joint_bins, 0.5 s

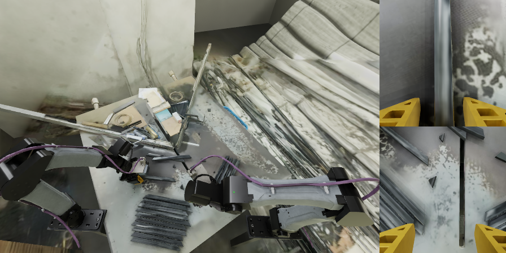R joints 85 81 60 -45 26 45, 99 -88 149, 47 32 -82, 57 -82 0, 50. L joints -34 92 36 -15 30 54, 192 172 13, -4 -57 -82, -100 6 1, 35. Camera -128 -54 804, 62 1 -78, 3 -100 1

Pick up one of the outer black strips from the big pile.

128 128 128 128 128 128 136 128 126 128 127 127 127 8
